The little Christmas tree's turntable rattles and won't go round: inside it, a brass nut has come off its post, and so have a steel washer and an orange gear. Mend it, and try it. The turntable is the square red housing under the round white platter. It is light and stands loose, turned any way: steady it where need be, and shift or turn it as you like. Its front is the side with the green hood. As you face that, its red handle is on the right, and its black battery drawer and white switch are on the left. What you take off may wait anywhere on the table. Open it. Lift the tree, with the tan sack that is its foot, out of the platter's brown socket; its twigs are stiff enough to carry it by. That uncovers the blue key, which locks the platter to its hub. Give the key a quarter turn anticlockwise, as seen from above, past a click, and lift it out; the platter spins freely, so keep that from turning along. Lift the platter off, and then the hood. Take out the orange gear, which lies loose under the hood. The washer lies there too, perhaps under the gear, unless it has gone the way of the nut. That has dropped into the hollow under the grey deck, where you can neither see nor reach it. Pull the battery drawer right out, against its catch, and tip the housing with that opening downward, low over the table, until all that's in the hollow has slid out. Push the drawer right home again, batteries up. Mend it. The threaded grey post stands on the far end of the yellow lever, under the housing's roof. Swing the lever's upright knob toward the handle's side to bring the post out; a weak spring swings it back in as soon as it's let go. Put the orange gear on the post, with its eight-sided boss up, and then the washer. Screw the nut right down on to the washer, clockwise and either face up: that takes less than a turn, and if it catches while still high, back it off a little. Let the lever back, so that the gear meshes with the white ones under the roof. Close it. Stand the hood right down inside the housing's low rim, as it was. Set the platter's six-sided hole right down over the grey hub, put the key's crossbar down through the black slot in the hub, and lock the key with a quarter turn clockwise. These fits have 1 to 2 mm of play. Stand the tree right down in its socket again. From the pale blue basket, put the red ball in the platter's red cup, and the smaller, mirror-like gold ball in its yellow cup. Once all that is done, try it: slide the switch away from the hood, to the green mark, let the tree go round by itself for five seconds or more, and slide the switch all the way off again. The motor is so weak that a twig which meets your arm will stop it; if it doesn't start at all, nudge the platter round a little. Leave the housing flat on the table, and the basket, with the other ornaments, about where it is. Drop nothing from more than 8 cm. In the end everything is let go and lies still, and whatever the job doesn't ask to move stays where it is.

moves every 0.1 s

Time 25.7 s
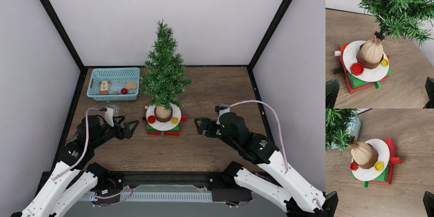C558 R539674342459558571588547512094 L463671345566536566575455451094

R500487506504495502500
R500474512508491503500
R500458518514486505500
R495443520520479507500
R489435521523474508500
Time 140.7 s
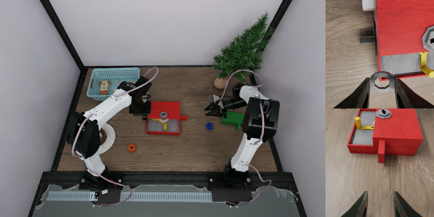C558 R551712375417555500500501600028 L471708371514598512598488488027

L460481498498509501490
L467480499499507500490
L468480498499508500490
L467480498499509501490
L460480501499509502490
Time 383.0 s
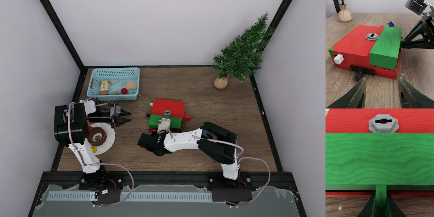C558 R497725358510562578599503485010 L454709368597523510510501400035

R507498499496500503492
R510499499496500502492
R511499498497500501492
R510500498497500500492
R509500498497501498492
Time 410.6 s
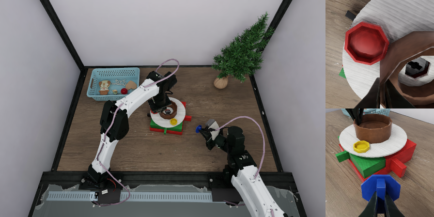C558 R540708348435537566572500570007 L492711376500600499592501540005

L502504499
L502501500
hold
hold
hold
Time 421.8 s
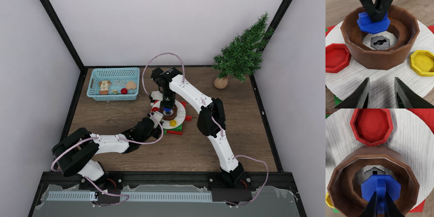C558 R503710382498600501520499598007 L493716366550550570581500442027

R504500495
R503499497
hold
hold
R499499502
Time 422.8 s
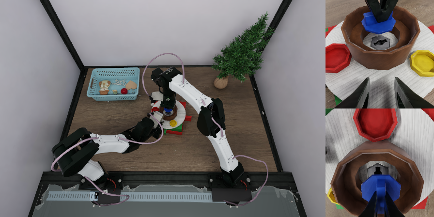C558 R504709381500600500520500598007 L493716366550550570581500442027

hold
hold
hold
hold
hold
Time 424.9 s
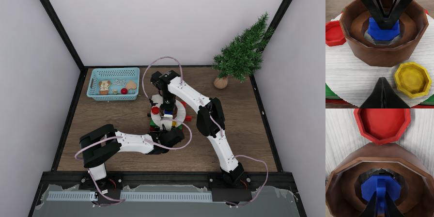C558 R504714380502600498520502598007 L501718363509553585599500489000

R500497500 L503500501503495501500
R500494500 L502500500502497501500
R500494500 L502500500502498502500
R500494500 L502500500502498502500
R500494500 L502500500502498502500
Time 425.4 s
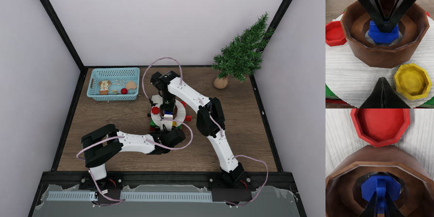C558 R504715380502600498520501598007 L501718364507552585600500491000

R500493500
R500492500
R500493500
R500496500
hold
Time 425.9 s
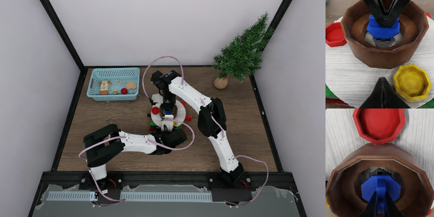C558 R504713380500600500520500598007 L501718364506551586600502493000

R500502499
R500502499
R500502499
R500502500
R500502500
R500502500
R500502500
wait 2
R500503500 L500499500
R500504500 L500497500
R500505500 L500497500
R500506500499500499494 L500497500
R500507500 L500497500
R500508500 L500497500
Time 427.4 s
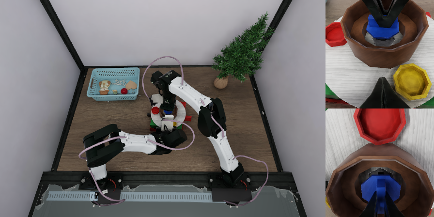C558 R504713380501600500520500598007 L501718363505551586600502493000

R500509500499500498494 L501497500
R500509500 L501497500
R500510500 L501498500
R500512500 L501498500
R500513500 L501498500
R500515501 L501498500
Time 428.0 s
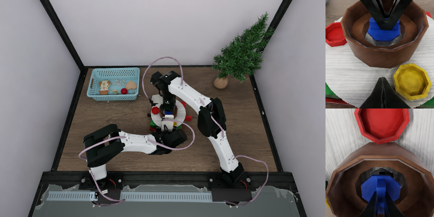C558 R504714379502600500520500598007 L501718363505551586600502493000

R500514501 L501498500
R499514502500500500494 L501498500
R499516502 L501498500
R499518502 L501498500
R499518502 L501498500
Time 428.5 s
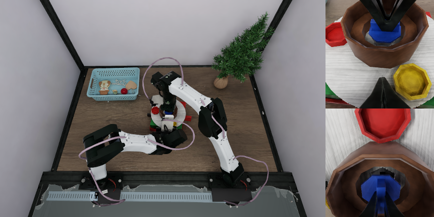C558 R504714379501600500520499598007 L501718363505551586600502493000

R499518502 L501498500
R499518502 L500498500
R499518502
R499518502
R499518502
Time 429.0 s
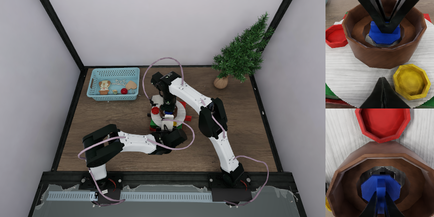C558 R504714379501600501520499598007 L501717363506551586600502493000

R499518502
R499518502
R499518502
R499518502
R499518502
R499518502
R499518502
R499516502499500500494
R498514503
R498512503500500500494
R498510503
R498508504
R498506504501500500494
R498504504
R498502504
R498502504
R498502504
R498502505
R497502505
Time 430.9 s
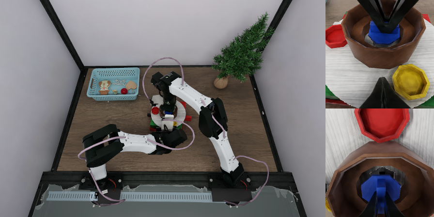C558 R504714379501600501520499598007 L501717363506551586600501492000

R497502505
R498503503
R499503501
hold
hold
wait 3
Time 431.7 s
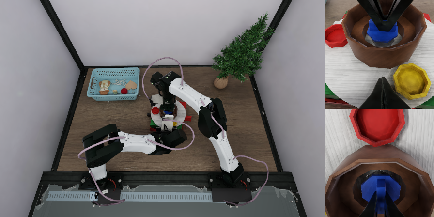C558 R504714380501600502520498598007 L501718363506551586600501492000

R501502500
R501503500
R501504500
R501506499
R500507499
R501507500499500500494
R500504501
R500503501
R500503501
R500503501
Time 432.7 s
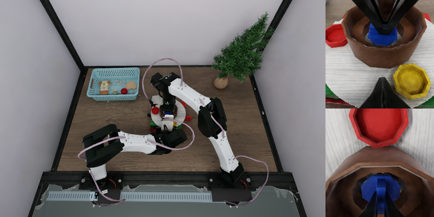C558 R504716380501600501520499598007 L501718363506551586600501492000

R500502501
R500501500
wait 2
R500502500
R500504500
R500506500499499501494
R500505500
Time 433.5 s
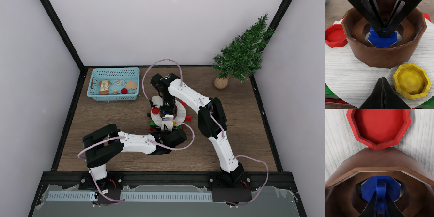C558 R504717380501600501520499598007 L501718363506551586600501492000

R500505500
R500505499
R500504499
R500503499
R500503499
R500503499
R500503499
R500503499
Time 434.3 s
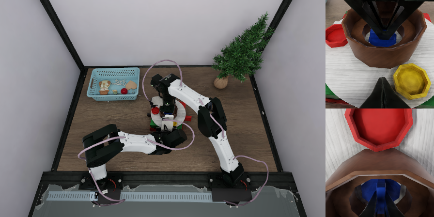C558 R504718380501600501520499598007 L501718363506551586600501492000

R500502499
R500502499
R500502499
R500502499
R500502499
R500502499
R500502499
R500502499498508501494
R500502499498516501494
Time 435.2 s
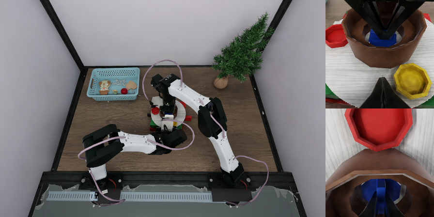C558 R504718380501600501521499598007 L501718363506551586600501492000

R500502499498532501494
R500502499499544501494
R500502500499554501494
R499502500499559501494
R500502500499561501494
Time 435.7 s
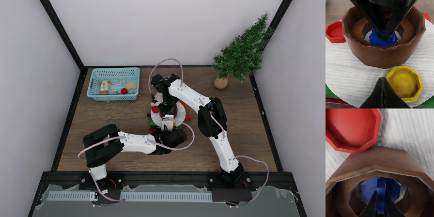C558 R503718379500600501564499577007 L501718363506551586600501492000

R500502501499562501494
R500502501499563501494
R500502501499563501494
R500502501499563500494
R501502501499563500494
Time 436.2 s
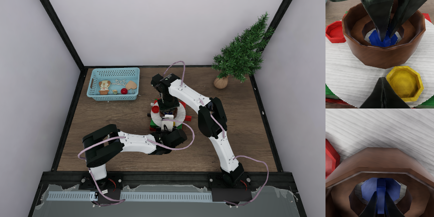C558 R503718379500600500598500519007 L501718363506551586600501492000

R501502501499563500494
R501502501499563500494
R502502501499555500494
R502502501499547499494
R502502501499533499494
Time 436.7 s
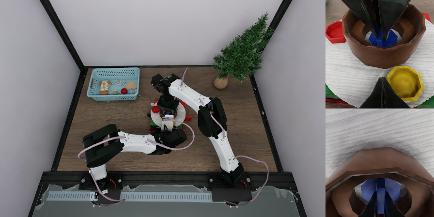C558 R502718379499600500591501459007 L501718363506551586600502492000

R502502501499521499494
R503502501499513499494
R503502500499509499494 L503500500
R503502500499508498494 L504500500
R503502500499507498494 L504500500
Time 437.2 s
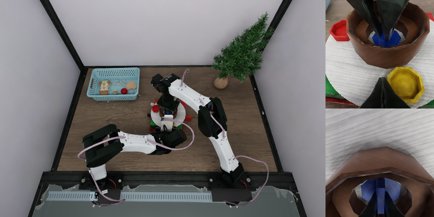C558 R502718379499600500586501450007 L500717363504550586600503493000

R503502500499506499494 L505500500
R503502500499505499494 L505500500
R503502500499503498494 L506500500499501497500
R503502500 L506500500499501497500
R502502501 L507499500499501497500
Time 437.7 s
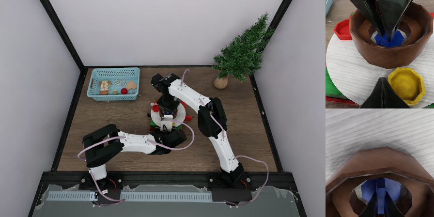C558 R502718379499600500584501446007 L499718364503550587600505494000

R502502501 L507499500499501497500
R502502501 L507499500499502497500
R502502500 L507499500499502497500
R502502501 L507499500499502497500
R502502501501503500494 L507499500499501497500
R502502501500507500494 L507499500499501497500
R502502500500510500494 L507499500499501497500
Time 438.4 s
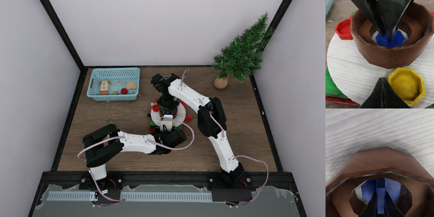C558 R502718379499600500583500444007 L499718364502550587600505494000

R502502500500512499494 L508499500499502497500
R502502500500511499494 L508499500499502496500
R502502500500511499494 L508499499499502496500
R502502500500509500494 L508499499499502496500
R501502500500508500494 L508499499499502496500
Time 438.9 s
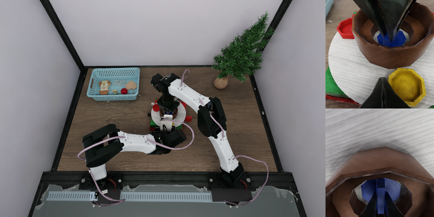C558 R502718379500600500581500442007 L499718364502550586600505494000

R501502500500508500494 L508499499500502496500
R501502500500508500494 L508499499500502497500
R501502500500508500494 L508499499500502497500
R501502500500508500494 L508499499500502497500
R501502500500508500494 L508499499500502497500
R501502500500507500494 L508499499500501497500
R501502500500507500494 L508499499500502497500
R500502500500506500494 L508499499500501497500
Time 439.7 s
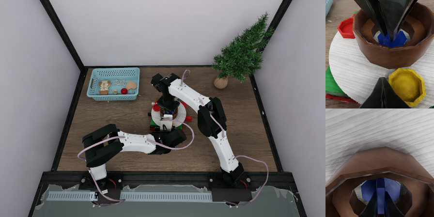C558 R502718379500600500580500440007 L499718364502550586600505494000

R500502499500506500494 L508499499500501497500
R500502500500506500518 L508499499500502497500
R500502500500506500518 L508499499500502497500
R500502500500504500515 L507499499
L493500501501498504500
R500501499500495500500 L486501503502496507500
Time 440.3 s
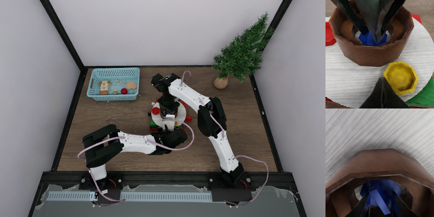C558 R502718380500600500574500432023 L505717363512552585599495489000

R500501499500495500500 L485501503502496508500
R500501499500495500500 L486501503502496508500
R500501499500495500500 L486500503502496507500
R500501499500495500500 L489500503502496506500
R500501499500496500500 L492500502502497504500
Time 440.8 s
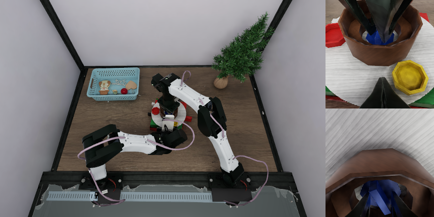C558 R502718380500600500574500433023 L502717363508551585600500491000

R500501499500496500500 L496500501
R500501499500496500500
R500501499500496500500
R500501499500496500500 L501502500
R500501499500496500500 L501502500
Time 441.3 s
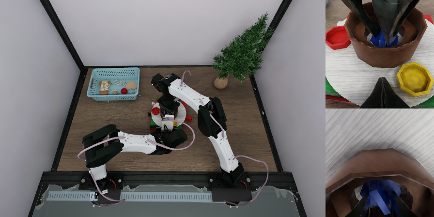C558 R502718380500600500574500433023 L501717363505550586600502492000

R500501499500496500500 L501502500
R500501499500496500500
R500501499500496500500
R500501499500496500500
R500489499500496500500 L498492498
R500478499500496500500 L494484497
R501468498502495501500 L490478497
R501458498504493502500 L487473497499501498500
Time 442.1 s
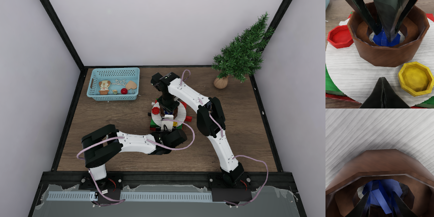C558 R502717380501600499574499433023 L500715363505551586600503493000

R505453494509488505500 L482472498497502498500
R508448492515483508500 L477477499495503499500
R510448491518481510500 L465483501491505502500
R507445495521480512500 L456489501488506504500
R502450500521481512500 L455492499487508506500
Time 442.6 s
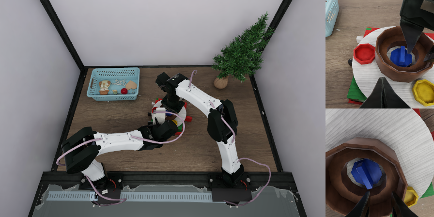C558 R507709375495600507583508444024 L491704365507553585600498493000

R501459503521482511500 L457493500486509505500
R502464503520482509500 L459496501485511506500
R503464502520482509500 L457498502484511506500
R499464505518485508500 L469503498486510505500
R500463504518485508500 L474505501486511505500
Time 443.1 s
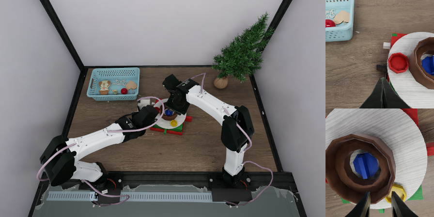C558 R510705373486597519589521459024 L475698371507562578600500491000

R501464502519484507500 L477506507486511504500
R505466498520483506500 L473501515485510503500
R503466500518486506500 L481495513490508500500
R502464502519485506500 L489492515491509499500
R504466502520485505500 L491496518490510499500
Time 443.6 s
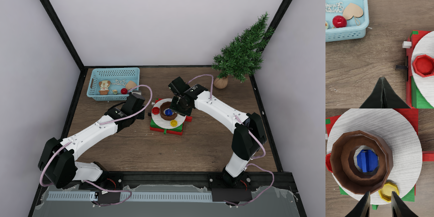C558 R513702371479594528592528474024 L464698378506572569599502489000

R508470498520483503500 L485497525489509500500
R505469499518486503500 L487498521491507500500
R503467501519485503500 L489499518491508499500
R504469501520485503500 L490499519490509499500
R508472497521483502500 L485497527489508499500
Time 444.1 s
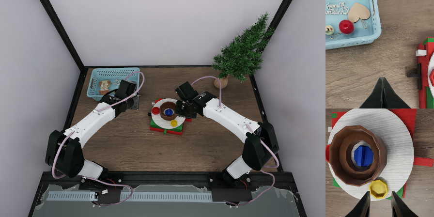C558 R517701368475590536595530490024 L456696389505578562599503488000

R505471499518486503500 L488498521491507499500
R504467501520486503500 L489500518491507499500
R503468502521485503500 L490503517490508498500
R507472497521483502500 L485502526489507498500
R505471499518486502500 L487501520492505498500
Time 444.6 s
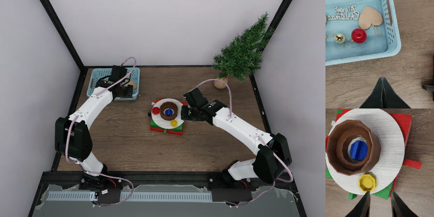C558 R523700365471585544595530506024 L447696402504584554599504488000

R503469500519485503500 L488508518491505498500
R502470499520484504500 L491513517491505498500
R505473494521482503500 L488516526490504497500
R501472496518484504500 L490513520492503497500
R498469497519483504500 L490517517492502497500
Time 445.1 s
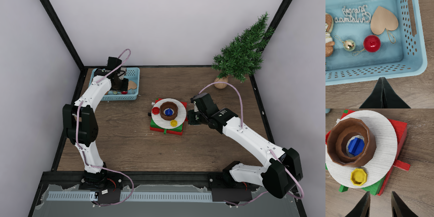C558 R528698362466579551594527521024 L439701412501589546599504489000

R499471497520483504500 L493518516493503497500
R503474492521482503500 L492522524493502496500
R500473494519484504500 L493519518494502496500
R501470493522481504500 L492521516493501496500
R504471491525479504500 L493519517494501496500
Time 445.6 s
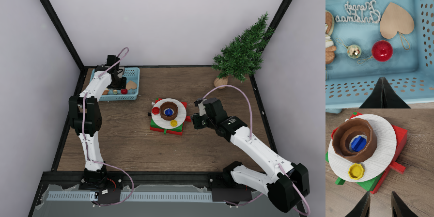C558 R533697359459572556590524536024 L435710420499592540600504491000

R510475485528476504500 L498510515496502496500
R511473482531474505500 L500507507497502496500
R507472482531473505500 L503503496497503496500
R502473483529473504500 L505497495498504496500
R497474484527474503500 L506496496499504496500
